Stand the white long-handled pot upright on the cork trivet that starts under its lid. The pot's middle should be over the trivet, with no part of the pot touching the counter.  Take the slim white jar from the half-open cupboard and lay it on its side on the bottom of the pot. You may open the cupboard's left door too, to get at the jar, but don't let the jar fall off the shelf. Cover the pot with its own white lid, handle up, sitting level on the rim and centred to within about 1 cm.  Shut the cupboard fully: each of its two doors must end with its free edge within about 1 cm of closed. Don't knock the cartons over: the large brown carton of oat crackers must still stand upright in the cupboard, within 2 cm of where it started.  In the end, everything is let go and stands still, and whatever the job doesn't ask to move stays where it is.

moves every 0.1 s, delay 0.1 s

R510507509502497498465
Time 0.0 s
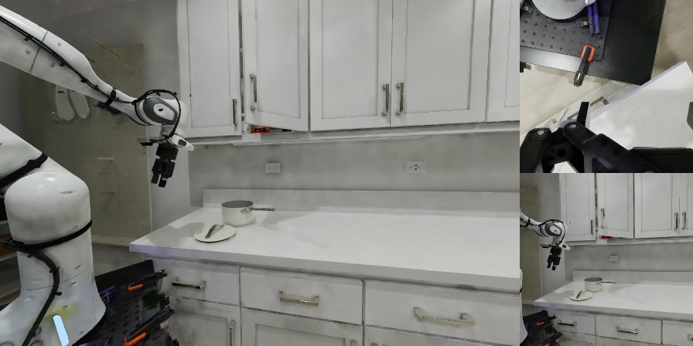C502 R397521409474595485426490566087e353442318

R520514518503494497465
R529521525504492496469
R534525528504490495479
R536527530504489494488
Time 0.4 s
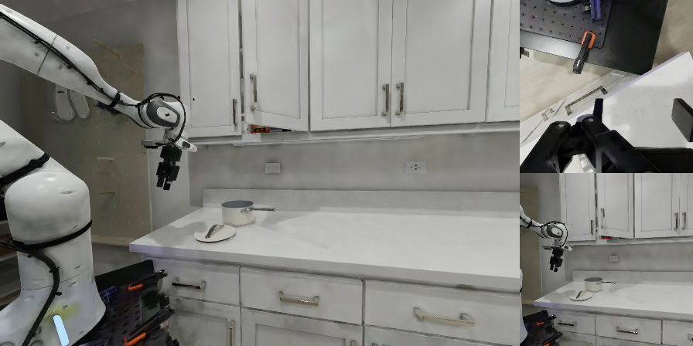C502 R403526415478597488422490562055e356440321

R537526530504489494500
R537524531504489494500
R537522531504489494500
R538521532504489494500
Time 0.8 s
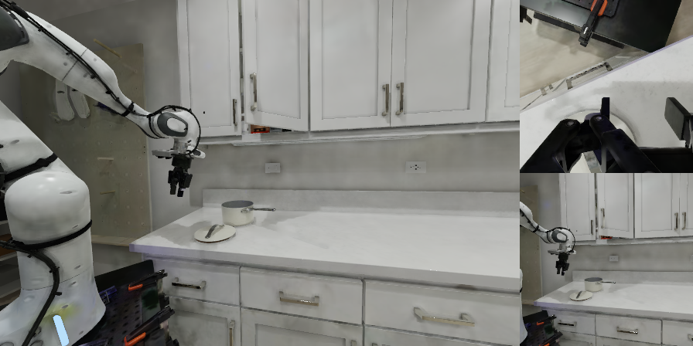C502 R412534423484598491416491554052e363436329

R539521532504489494500
R540521533504489494500
R540521533505489494500
R540521533505489494500
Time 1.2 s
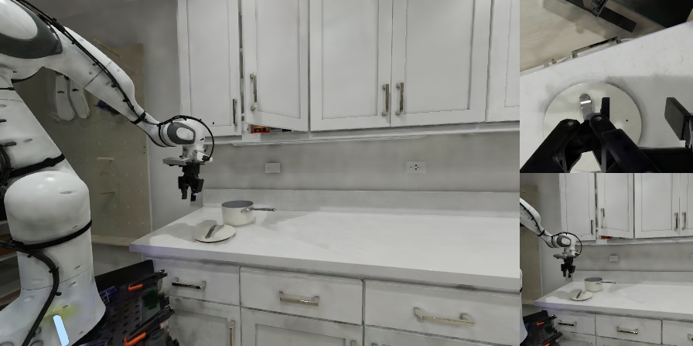C502 R422541432490599495411494545052e369434337

R540522533505489494500
R538520531504489494500
R530515524503491496500
R527512521502493496500
